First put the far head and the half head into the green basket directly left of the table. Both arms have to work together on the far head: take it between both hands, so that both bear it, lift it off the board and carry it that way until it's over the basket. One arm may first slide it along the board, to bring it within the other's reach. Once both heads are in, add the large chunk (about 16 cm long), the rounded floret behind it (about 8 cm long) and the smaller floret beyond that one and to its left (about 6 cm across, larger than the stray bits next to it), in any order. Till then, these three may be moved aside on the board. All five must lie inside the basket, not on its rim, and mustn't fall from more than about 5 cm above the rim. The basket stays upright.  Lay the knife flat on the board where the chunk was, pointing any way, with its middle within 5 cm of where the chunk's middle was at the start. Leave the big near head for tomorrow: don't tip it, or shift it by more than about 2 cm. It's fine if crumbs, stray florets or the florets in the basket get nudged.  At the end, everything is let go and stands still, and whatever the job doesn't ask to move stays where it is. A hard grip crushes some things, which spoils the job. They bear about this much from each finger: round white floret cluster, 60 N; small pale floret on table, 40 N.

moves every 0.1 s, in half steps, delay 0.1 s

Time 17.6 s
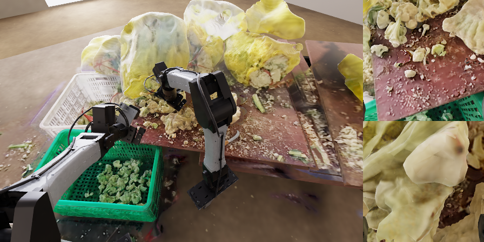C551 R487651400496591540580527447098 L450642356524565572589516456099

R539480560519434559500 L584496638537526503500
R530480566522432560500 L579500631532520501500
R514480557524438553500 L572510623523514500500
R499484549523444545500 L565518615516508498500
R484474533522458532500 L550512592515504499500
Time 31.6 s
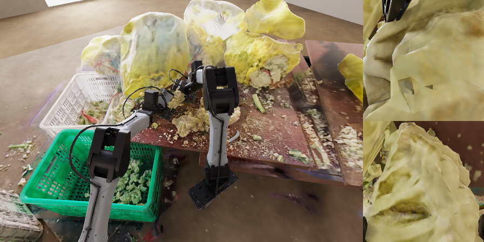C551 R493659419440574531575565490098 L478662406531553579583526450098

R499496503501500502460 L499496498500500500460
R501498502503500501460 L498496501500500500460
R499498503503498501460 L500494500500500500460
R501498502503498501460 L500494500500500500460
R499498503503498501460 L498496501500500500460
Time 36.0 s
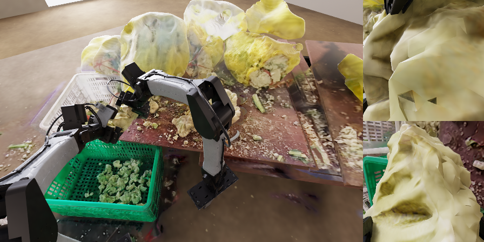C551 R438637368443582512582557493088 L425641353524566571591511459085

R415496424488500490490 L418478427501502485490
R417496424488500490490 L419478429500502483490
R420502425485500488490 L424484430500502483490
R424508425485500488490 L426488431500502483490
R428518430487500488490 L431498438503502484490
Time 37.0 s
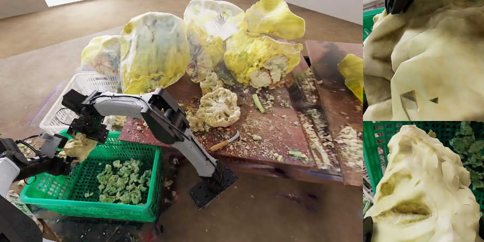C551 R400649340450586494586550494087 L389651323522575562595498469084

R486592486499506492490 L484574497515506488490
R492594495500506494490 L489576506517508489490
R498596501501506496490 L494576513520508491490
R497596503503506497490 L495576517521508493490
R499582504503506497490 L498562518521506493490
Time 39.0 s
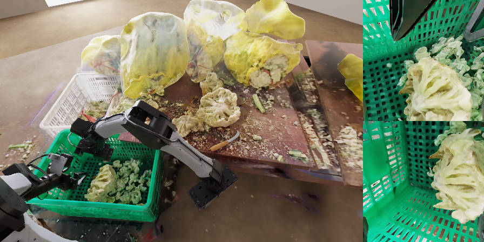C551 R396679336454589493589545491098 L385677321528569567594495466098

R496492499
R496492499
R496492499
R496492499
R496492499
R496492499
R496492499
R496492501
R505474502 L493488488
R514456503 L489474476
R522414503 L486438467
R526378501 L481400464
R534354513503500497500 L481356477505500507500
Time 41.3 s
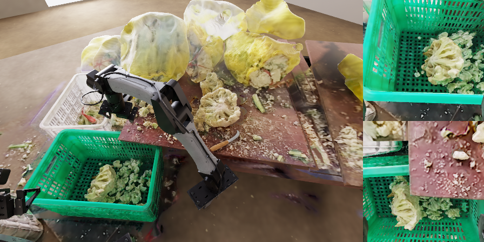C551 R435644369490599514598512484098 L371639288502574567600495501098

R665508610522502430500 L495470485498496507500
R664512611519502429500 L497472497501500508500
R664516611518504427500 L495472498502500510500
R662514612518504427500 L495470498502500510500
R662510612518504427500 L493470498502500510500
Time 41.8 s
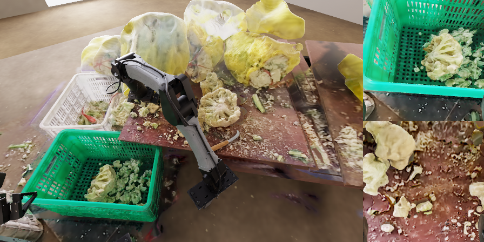C551 R463643391525593527595482475098 L371638285502575566600494504098

R658504613519504429500 L496474499502500510500
R657500616517504430500 L496484499500500506500
R655500616517504430500 L499496498
R652500615515504431500
R645508607514502438500
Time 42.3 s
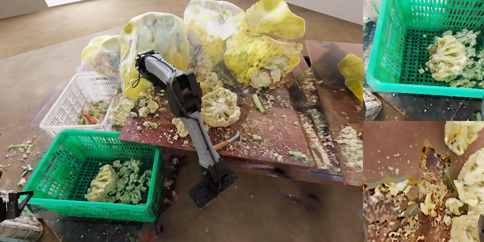C551 R493643414557575534581455463098 L371634285498575567600499504098

R634514605513500447500
R621524594508498459500
R610538588505496466500
R582546568499494475500
R558546554497494480500
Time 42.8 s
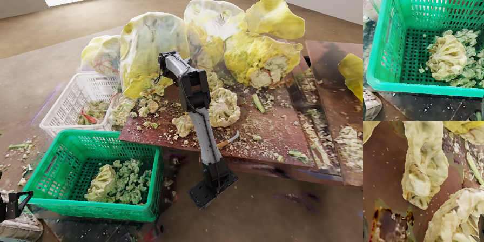C551 R519645431572558537569442456098 L371635285498575566600499504098

R529536534496494484500
R509530520495494487500
R501528508495496487500
R503528503493498488500
R504530501493498488500
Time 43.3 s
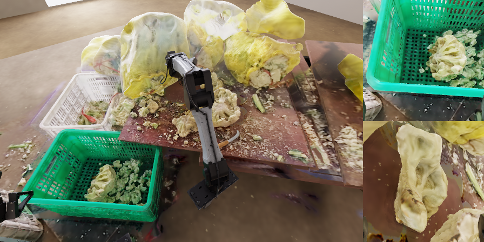C551 R525646437573556539568441457098 L371635285498575566600499504098

R504530499493500488500
R504528499494500489500
R500518500495500493500
hold
R498494501
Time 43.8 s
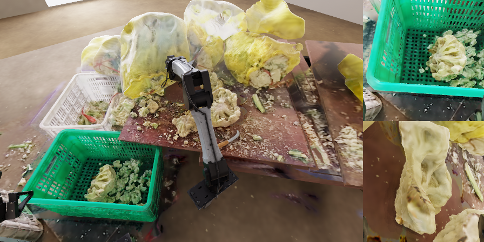C551 R525651437576554537565436459098 L371635285498575566600499504098

R500492500
R501494502
R501494502
R501494502
R501494502
R499494503
R499494503
R499494503
hold
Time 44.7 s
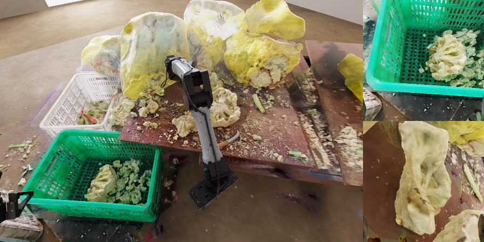C551 R525650437576553537565436459098 L371635285499575566600499504098

hold
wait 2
R515512505
R528522513
R545536524
R560550531
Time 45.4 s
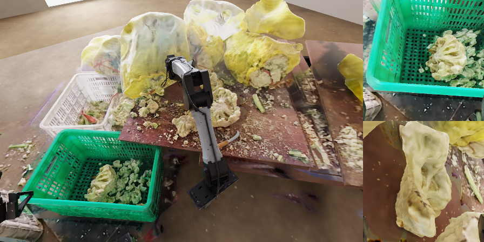C551 R526650438576553538565436459098 L371635285499575566600499504098

R558550530
R544550529
R525548521
R512544517
R503538509497496503500
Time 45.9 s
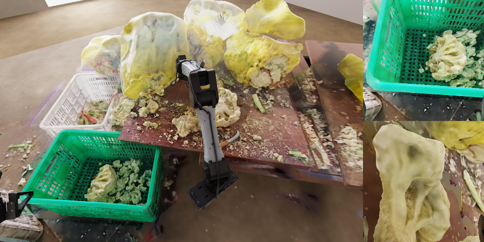C551 R537655443577552537563436457098 L371635285499575566600499504098

R502534506
R501532502
R500532500
R499532498494498502500
R499532498494498502500
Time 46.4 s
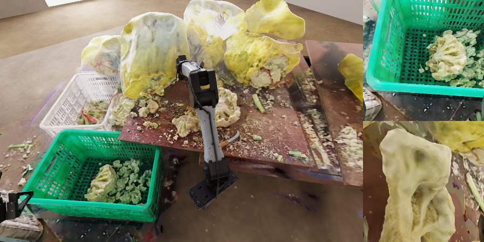C551 R537655444577552538564436457098 L371635285499575566600499504098

R499528498
R500518500
R500506500
hold
R500496500
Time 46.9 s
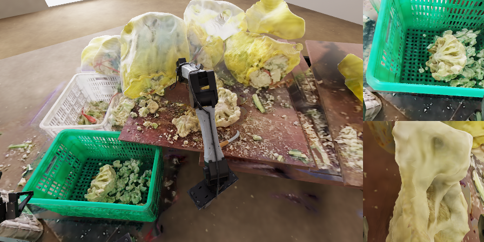C551 R537660443576553538565436460098 L371635285499575566600499504098

R500494500
R500494500
R500494500
R500494500
R500494500
R500494500
R500494500
R500494500502500499460
R500494500500500500460
R502494499500500500460
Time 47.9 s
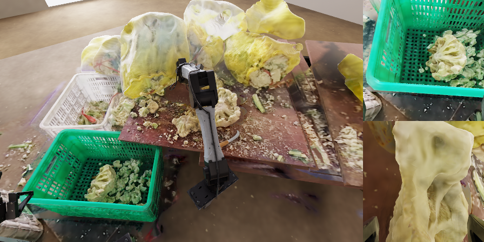C551 R537660443576553537565435460074 L371635285499575566600499504098

R501496502501500502460
R501496502501500502460
R498496501501500502460
R498496501
R498496501
R499496503
R499494503
R499496503
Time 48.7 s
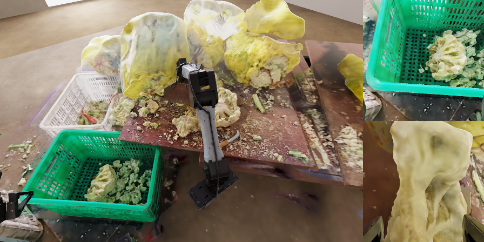C551 R537660443576553537565435460070 L371635285499575566600499504098

R500496500
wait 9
R496480501502488499490
R492464503501474497490
R482442504501456497490
R473420514504442499490
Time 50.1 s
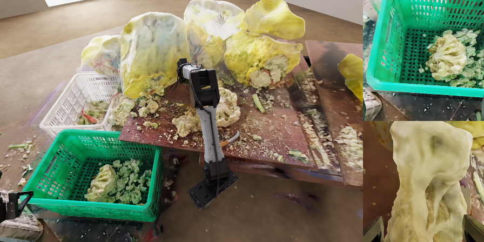C551 R537660442573555540568435465070 L371635285499575566600499504098

R464400530508434499490
R459380547517430500490
R440366534520430497490
R426364518522432496490
R406374492520434497490
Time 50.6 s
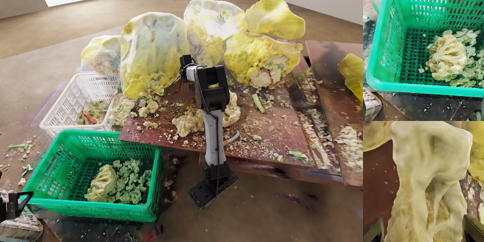C551 R530650440551560562578437497070 L371635285499575566600499504098

R393384469518436498490
R379398448516438498490
R376410432513442502490
R378424423510446503490
R385436418506450506490
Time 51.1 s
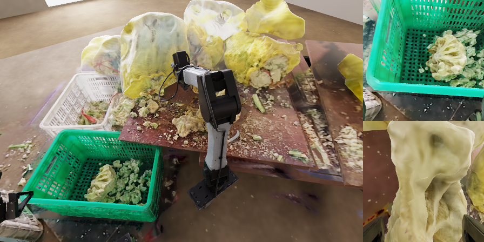C551 R512637428525560576574438525069 L371635285499575566600499504098

R389450410502456506490
R391460403500458506490
R389466400498460507490
R390470397496462508490
R394472396495464510490
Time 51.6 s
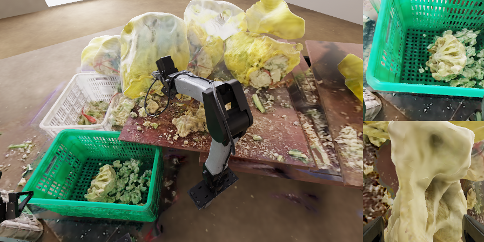C551 R490633407502565576564441549069 L371635285499575566600499504098

R398474394493466511490
R401478391491468512490
R402478389491468512490
R400480387491468512490
R400476389490468514490
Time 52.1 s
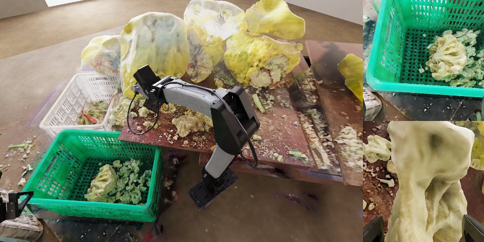C551 R471632384484573567550448569069 L371635285499575566600499504098

R398472390490468514490
R395466393491470516490
R390460395492470518490
R387464394490470519490
R387476392486470516490
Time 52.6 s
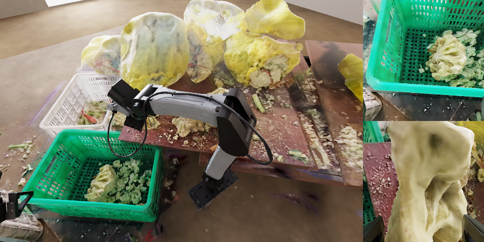C551 R453630359468578553533456584069 L371635285499575566600499504098

R388488390485470512490
R388498390483468512490
R388504390483468512490
R396530401485472512490
R404554411486474514490
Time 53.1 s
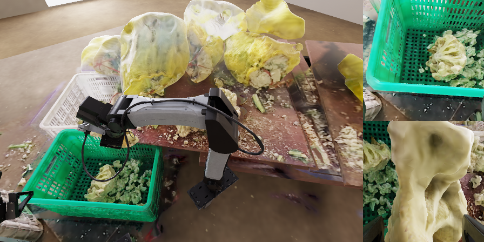C551 R434632337457583537514466593069 L371635285499575566600499504098

R422582437490482514490
R434602458493486515490
R448616479495492517490
R454618489498496518490
R450610492499496522490
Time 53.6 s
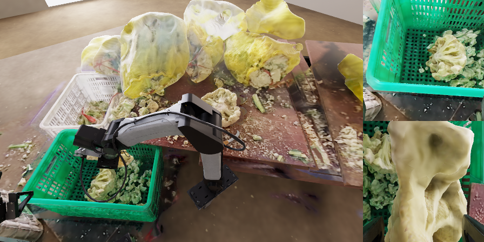C551 R429654327458586528504472596069 L371635285499575566600499504098

R447600494501496525490
R445572494501496525490
R447550496501496525490
R449516495501496525490
R455496493500496523490
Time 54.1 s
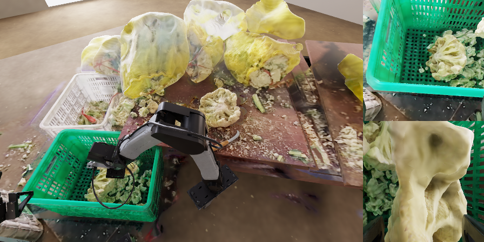C551 R428674327457586527505472596069 L371635285499575566600499504098

R461490493500496519530
R469492492499496515530
R474496492500496513526
R484502491499496509500
R490506491499496504500
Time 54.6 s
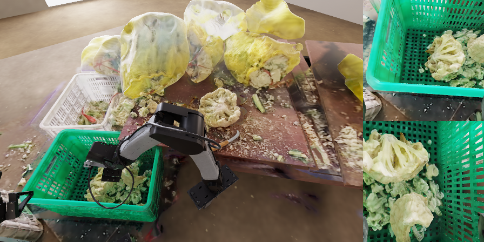C551 R423673327450582528507472596098 L371635285499575566600499504098

R500510494
R507516495
R511518496498498494500
R509516497498498494500
R508512497
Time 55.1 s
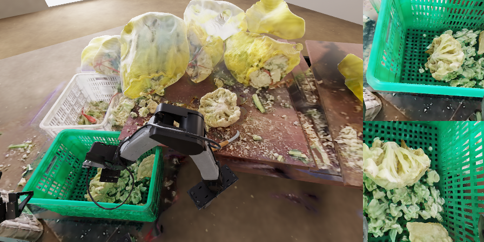C551 R422672326447580527507472596098 L371635285499575566600499504098

R504508501
R504504501
hold
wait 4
R511484496
R520466491
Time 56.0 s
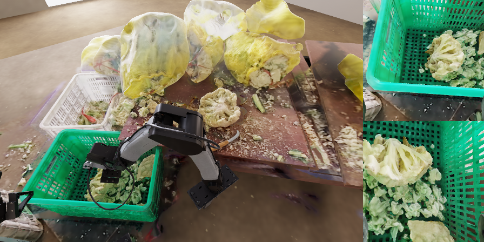C551 R422674326448581527506472596098 L371635285499575566600499504098

R527424486
R526376484
R534344505499498503500
R544334527497496497500
R583378559490490484500
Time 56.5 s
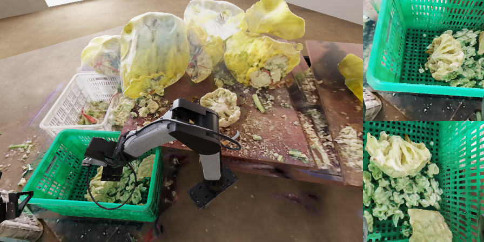C551 R428659324450583525504473596098 L371635285499575566600499504098

R624426583485484469500
R652466590479476461500
R652474579476470458500
R644466569476464464500
R641456566475460466500
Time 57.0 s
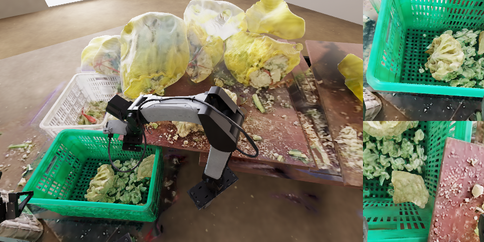C551 R451647346466593516497482598098 L371635285499575566600499504098

R643458565475458466500
R645464565473458465500
R646478562469458462500
R649480559469458460500
R645486554470460464500
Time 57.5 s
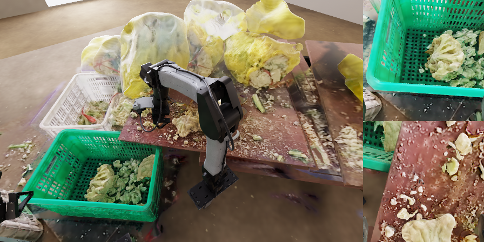C551 R478641368484599500481497598098 L371635285499575566600499504098

R644490552473462467500
R633512539477468472500
R620530533480474480500
R588532515484480486500
R562528507490484491500
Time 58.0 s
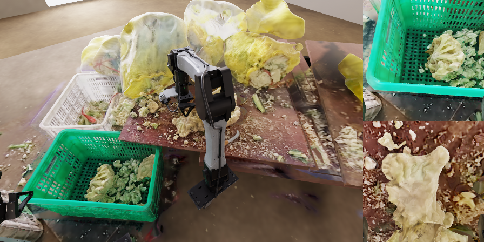C551 R503644383501599488470512595098 L371635285499575566600499504098

R535516496494488494500
R516508492495490498500
R508502493495494498500
R505500492495496498500
R505500490
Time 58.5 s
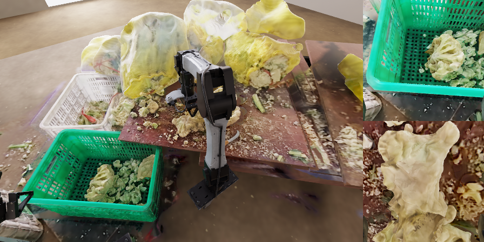C551 R508647385503599486465514592098 L371635285499575566600499504098

R507498489
R507498489
R505498490
R505498490
R504498492
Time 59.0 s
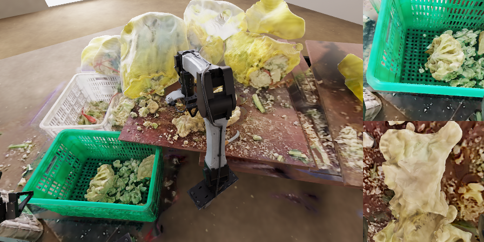C551 R508647384504599485464515592098 L371635285499575566600499504098

R502498495
hold
hold
hold
hold
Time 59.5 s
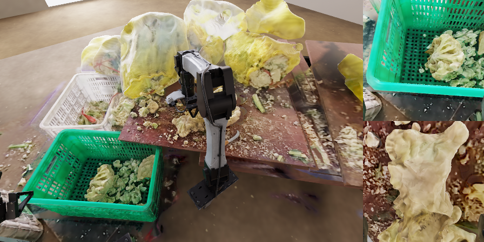C551 R509647383505599484464517592098 L371635285499575566600499504098

hold
R503518503
R508536505502496499500
R509564501
R510582503
R505576507507498502500
R499562515510498503500
R497544520512498504500
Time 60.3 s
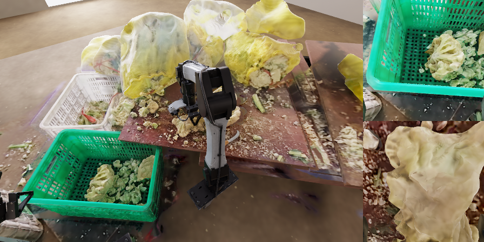C551 R511659380507598479462522590098 L371635285499575566600499504098

R496534518510500505500
R499522515508500504500
R498514513507500502500
R497508510505500502500
R498508507
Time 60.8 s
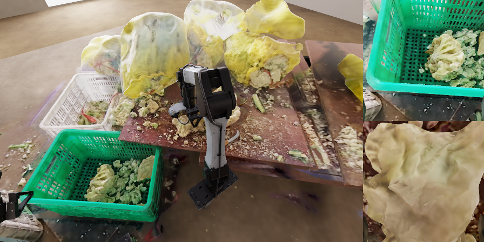C551 R511663381506598482462519591098 L370635285499575566600499504098

R498508505
R498508505
R499506504
R499504503
hold
